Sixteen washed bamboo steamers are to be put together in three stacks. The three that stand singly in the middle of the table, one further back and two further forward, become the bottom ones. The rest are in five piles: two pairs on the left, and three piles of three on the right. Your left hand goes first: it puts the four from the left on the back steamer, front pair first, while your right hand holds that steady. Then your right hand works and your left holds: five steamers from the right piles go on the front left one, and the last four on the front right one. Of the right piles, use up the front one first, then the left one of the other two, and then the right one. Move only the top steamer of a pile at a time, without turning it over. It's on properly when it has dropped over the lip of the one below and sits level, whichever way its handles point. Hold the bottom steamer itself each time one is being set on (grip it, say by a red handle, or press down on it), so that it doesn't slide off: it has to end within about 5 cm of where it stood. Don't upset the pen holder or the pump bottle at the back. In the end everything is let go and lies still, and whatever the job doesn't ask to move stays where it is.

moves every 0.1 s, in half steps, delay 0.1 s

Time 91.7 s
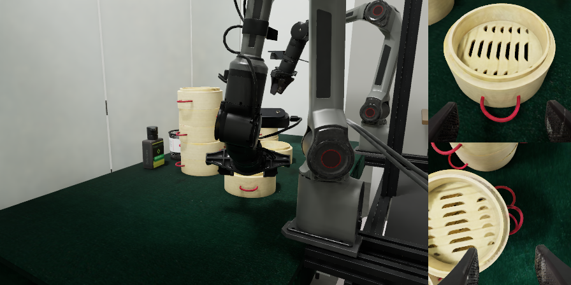C512 R562516553470592527566500575043 L522550416513556582599499485064

R477584522 L501556524
R475586524 L499558526
R478572521 L499546526
R482558516 L498532524
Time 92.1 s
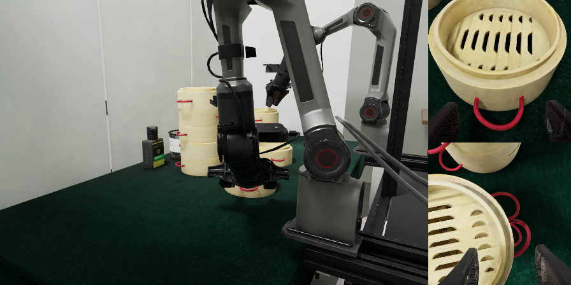C512 R559528556471592526566500575043 L523558420514557581599498484064

R487538510 L497520520
R492526506 L495514516
R497514502 L493510510
R498508501 L493506508
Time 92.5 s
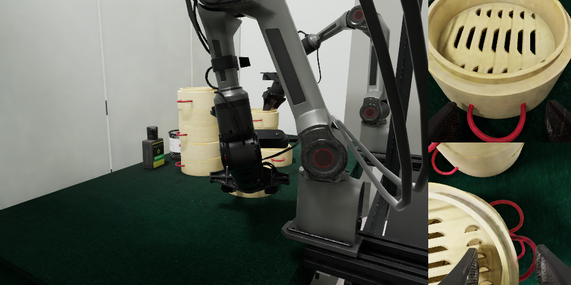C512 R557535558470592526566500575043 L523561423514557581599498485064

R500506500501500502460 L494506505500502503460
R500506497501500502460 L495504504500502503460
R500506497500500500472 L495504504500502503460
R500506497500500500487 L495506504500502503460
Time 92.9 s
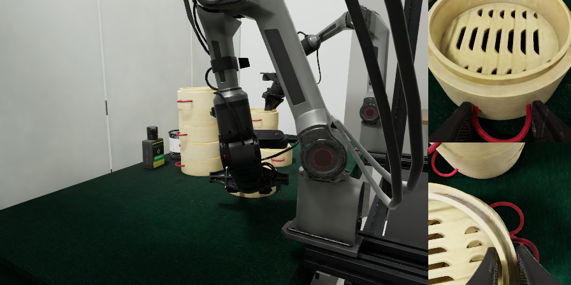C512 R556535558470591527566500575014 L523561423513557581599498485043

R500506497500500500487 L495504504500500503460
R500506497500500500487 L495504504500500503460
R504500495 L495506504
R505494494 L495506504
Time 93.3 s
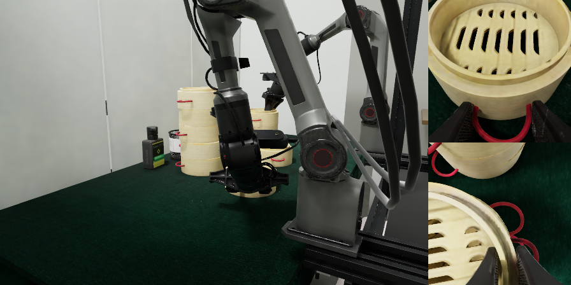C512 R556535558470591527566500575014 L523561423513557581599498485043

R507476492 L495506504
R507460492 L494506502
R499444486 L494506502
R486430481502502503490 L494506502
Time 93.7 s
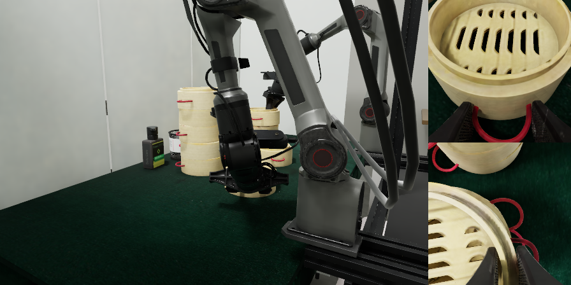C512 R558533557471592525567500575014 L523561423513556581599498485043

R475442456502506503490 L494506502
R468458434504508502490 L494506502
R471474432503508500490 L494506502
R476484428504508502490 L496506501
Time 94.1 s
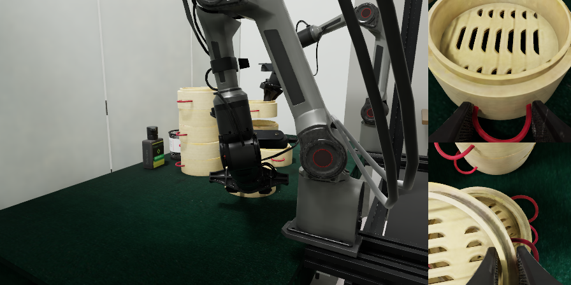C512 R553525549472592526570501572014 L523561423513556582599498485043

R481492424504506502490 L497504500
R482496416504506502490 L497504500
R489496438 L497506500
R490498437504502499490 L497504500
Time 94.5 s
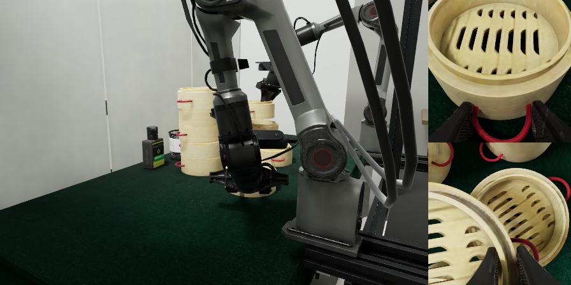C512 R549525538472592528572501569014 L523561423513556582599499485043

R490500430504496499490 L499504498
R489504418506494501490 L499504498
R493502438506496501490 L499504498
R498502437506494501490 L499504498
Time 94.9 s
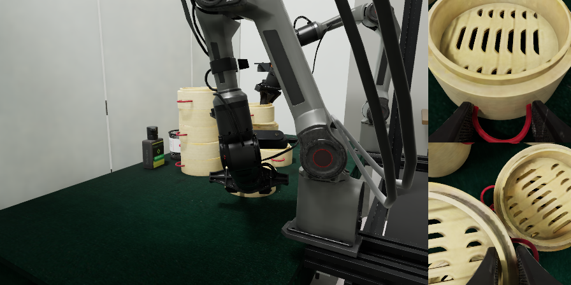C512 R547527524473592528571499571014 L523561423513556582599499485043

R498502431504490502490 L499506498
R500504417503486500490 L499506498
R500500437503488500490 L497504500
R502500436502486503490 L497504500
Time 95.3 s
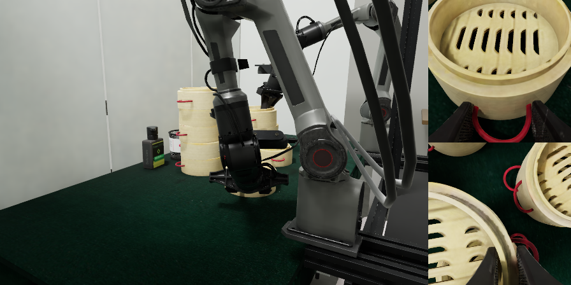C512 R546528512472592527567498574014 L523561423513556582599499485043

R503500430502484503490 L499504498
R503502418501482504490 L499506498
R500498437501484504490 L499506498
R498496437501482504490 L497504500
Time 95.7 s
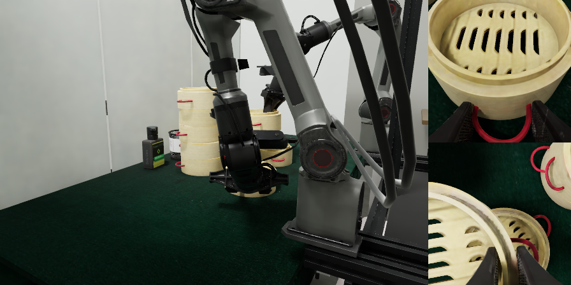C512 R546529501470592524561499580014 L523561423513556582599499485043

R496494431501480504490 L499504498
R495496416499476506490 L499504498
R495496436499482506490 L499506498
R490496437501480504490 L499504498
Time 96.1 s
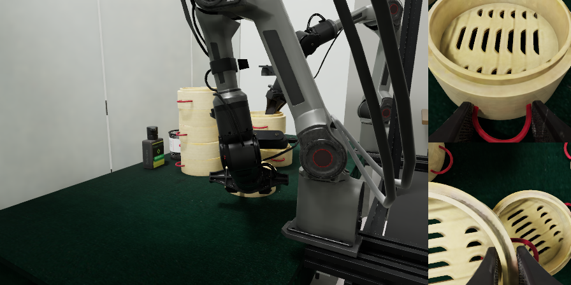C512 R546529489467592520552500585014 L523561423513556582599499485043

R482496429502478503490 L499504498
R475496416505474504490 L497504500
R479494436504478505490 L497504500
R479496438507480502490 L497504500
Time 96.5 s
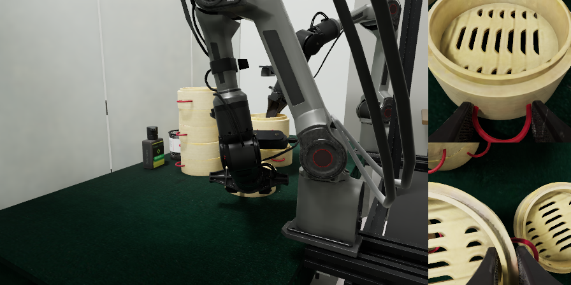C512 R544530479464592517543500590014 L523561423513556582599499485043

R474498432510478503490 L499504498
R467500420512474503490 L499506498
R476498438510480503490 L499506498
R477500440510480503490 L497504500
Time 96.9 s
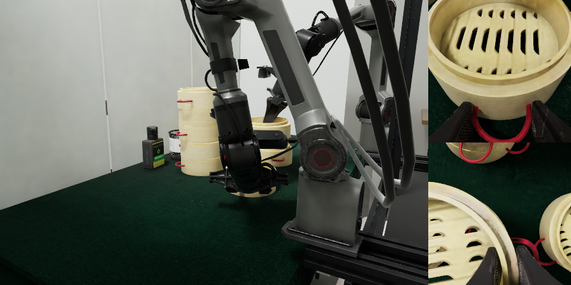C512 R540531468462591516532497595014 L523561423513556582599499485043

R479502438512480503490 L499504498
R478504437512480503490 L499504498
R480504443511482504490 L499506498
R484506455508484504490 L497504500
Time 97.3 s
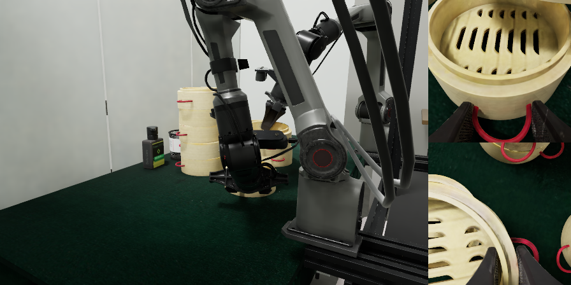C512 R536532458461591517523492597014 L523561423513556582599499485043

R488506464508488504490 L497504500
R491506472508490504490 L499504498
R492504476506492505490 L499504498
R493502480504492505490 L499506498
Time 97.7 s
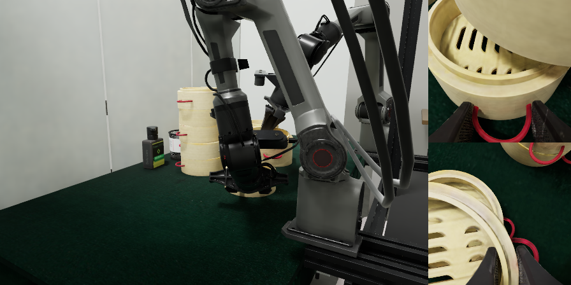C512 R535535452460590517517489598014 L523561423513556582599499485043

R491500482504494505490 L496506498
R492496486504494505490 L496504498
R493500488502496503490 L499504498
R496504491501496504490 L499506498
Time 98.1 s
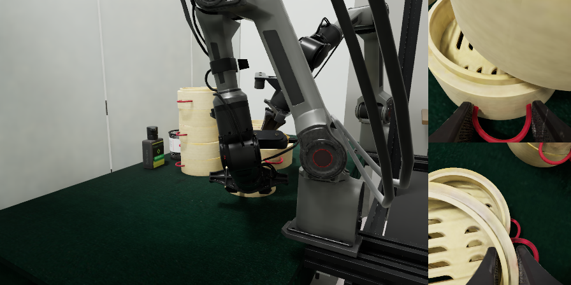C512 R534536450459590518515487598014 L523561423513556582599499485043

R495504494 L499506498
R495500494501496504490 L498504497
R498498494502496503490 L498504497
R499498496 L499504498
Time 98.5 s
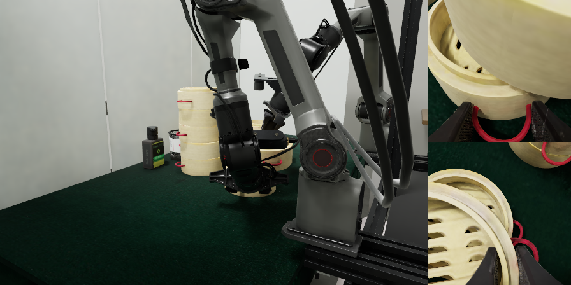C512 R534537450459589518515487598014 L523561423513556582599499485043

R499496496 L496504498
R499496496 L496506498
R499496496 L499506498
R499496496 L499504498
R498494497 L499504498
R498494497 L498506497
R499496498 L499506498
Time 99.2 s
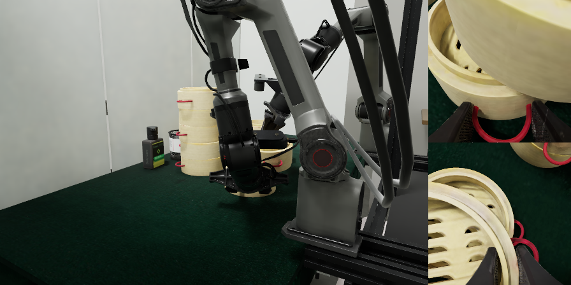C512 R534538449459589518515487598014 L523561423513556582599499485043

R499496498 L499504498
R499496498 L499504498
R500496497 L498504497
R500496497 L498504497
R499496498 L496506498
L498506497
L499504498
L499504498
L498504497
L496504498
L496506498
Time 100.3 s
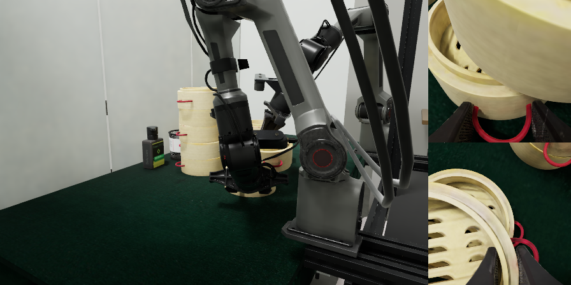C512 R534537449458589519514486598014 L523561423513556582599499485043

L498506497
L499504498
L499504498
L499504498
L498506497
L498506497
L499504498
L499504498
L499504498
L499504498
R497504502500500503490 L498504497
R492506506 L498504497
R485510514500500507490 L499504498
R477512520500502510490 L499504498
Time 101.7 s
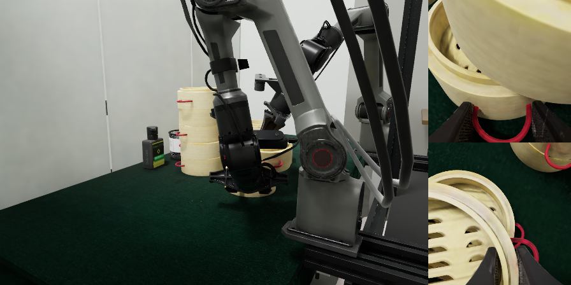C512 R533538449457588518513486598014 L523561423513556582599499485043

R474518522500502510490 L499504498
R472518523500504507490 L499504498
R478520517 L499504498
R481522512 L499504498
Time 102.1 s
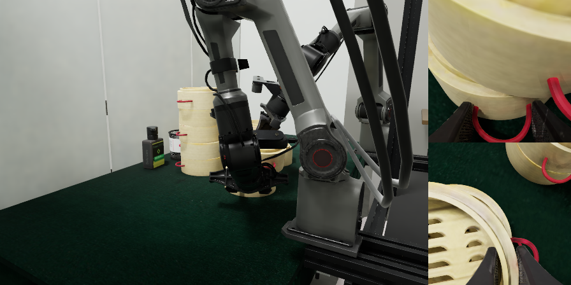C512 R529539452451586518513487598014 L523561423513556582599499485043

R483522510 L499504498
R483520510 L500504497
R482514513500502497490 L500504497
R484510515499502496490 L499504498
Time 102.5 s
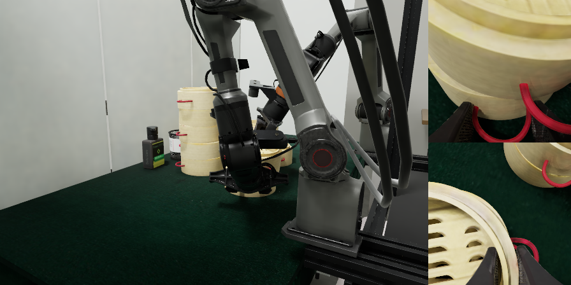C512 R528542453452586518514487598014 L523561423513556582599499485043

R485508516496502495490 L498504497
R488514517494502492490 L498504497
R491518514493502490490 L500504497
R492518516490502490490 L500504497
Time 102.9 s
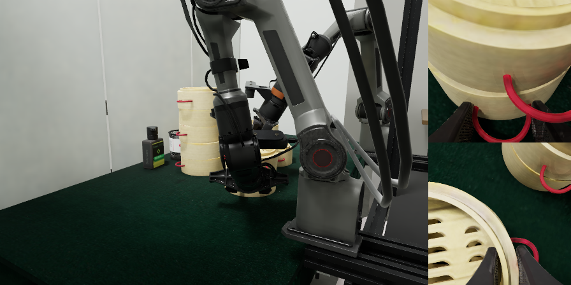C512 R526543454454587516513489599014 L523561423513556582599499485043

R495520516490504490490 L500504497
R495522516489504488490 L498504497
R498522511490504490490 L498504497
R499524508490504490490 L498504497
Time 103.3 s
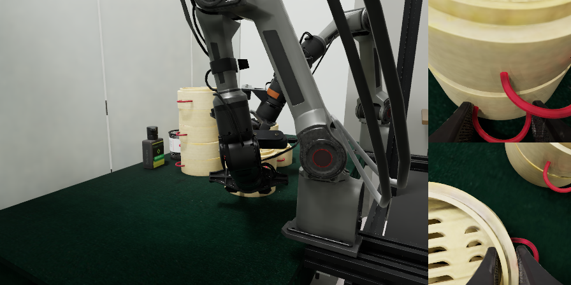C512 R526544455458590510513495599014 L523561424513556582599499485043

R501522502491502492490 L498506497
R505520496492502493490 L498506497
R504518495495502494490 L498504497
R504516495496502495490 L499504496
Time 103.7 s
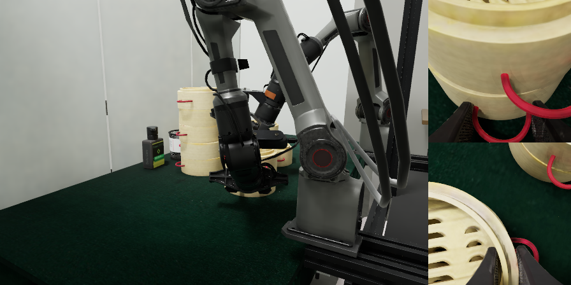C512 R526546455460591507513498599014 L523561424513556582599499485043

R502514496 L499504496
R502514496 L498504497
R502514499 L498504497
R502514499 L499506496
R502512499 L499504496
R502512499 L498504497
R501512502 L498504497
R501514502 L498504497
R503514500 L499504496
R502512499 L498506497
R502514499 L498504497
R502512499 L498504497
R502512499 L499504496
R503512500 L499506496
R501514502 L499504496
R501512502 L499504496
R503512500 L498504497
R502514499 L498504497
R502514499 L498504497
R503512500 L498504497
R503512500 L499504496
R503512500 L499506496
R503512500 L499506496
R503514500 L498504497
R502512499 L498504497
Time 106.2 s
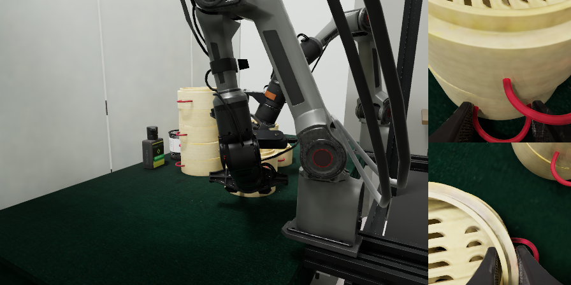C512 R526546455460591506513499599014 L523561424513556582599499485043

R502510499 L498504497
R502510499 L498504497
R500508500499500496529 L498504497
R500504500499500496529 L499504496
R500500500500500497522 L499504496
R498496504 L499504496
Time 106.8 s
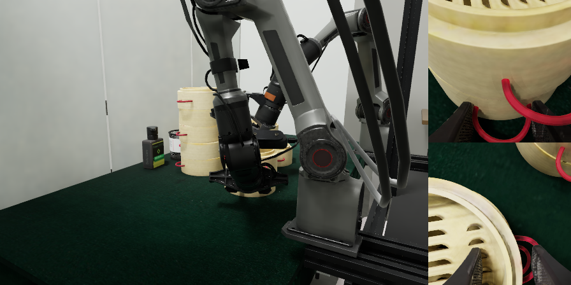C512 R526547454461592505513500599040 L523561424513556582599499485043

R498482507 L498504497
R498468507 L498504497
R499436508 L499504496
R499408508 L499504496
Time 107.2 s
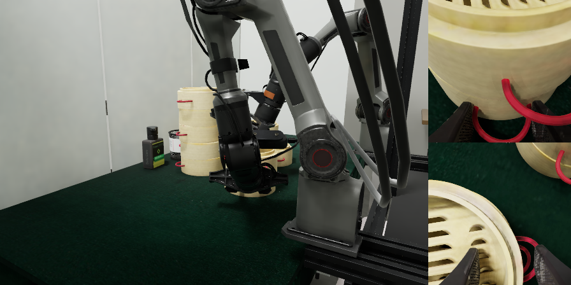C512 R526544454462592505513499599042 L523561424513556582599499485043

R507404530500504497500 L499504496
R517412552499506496500 L498504497
R526444575500510493500 L500504497
R532468586500510490500 L500504497
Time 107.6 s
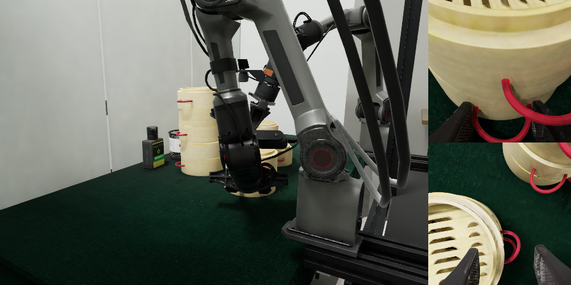C512 R527531458463593506514500599042 L523561424513556582599499485043

R534486589500510490500 L499504496
R530496563500508490500 L498504497
R531498562500508493500 L498504497
R534496569498510494500 L499504496
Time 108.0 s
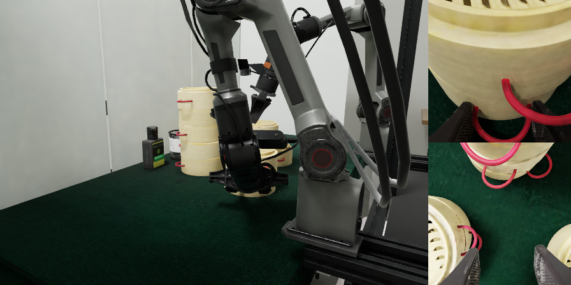C512 R531529471467594507520500598042 L523561424513556582599499485043

R538496584497512492500 L500504497
R529496566498510494500 L500504497
R529496566498510497500 L498504497
R533498570498512497500 L498504497
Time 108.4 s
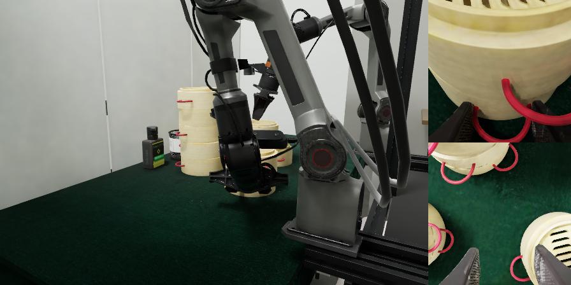C512 R535528481469595507526501597042 L523561424513556582599499485043

R537498582496514495500 L499504496
R527496562498510497500 L499504496
R528494561499510498500 L500504497
R532496569500512500500 L500504497
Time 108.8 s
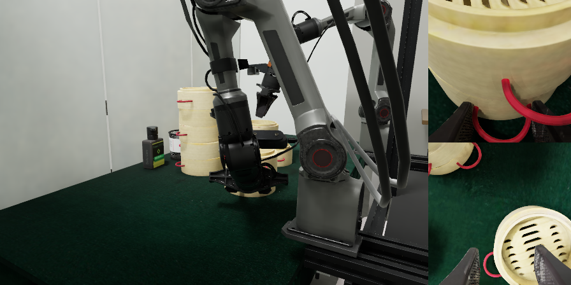C512 R539528493471596508533502595042 L523561424513556582599499485043

R537496580498516501500 L499504496
R527496562498512501500 L498504497
R526494561500512503500 L498504497
R528494567500512503500 L498504497
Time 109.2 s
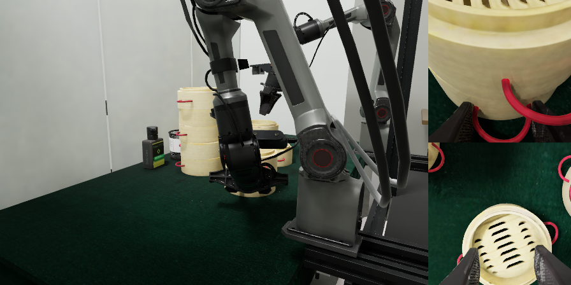C512 R544528504472596509540502592042 L523561424513556582599499485043

R533496580501516504500 L499504496
R526496561500512503500 L499504496
R526496561502512503500 L500504497
R528494567504514505500 L499504496
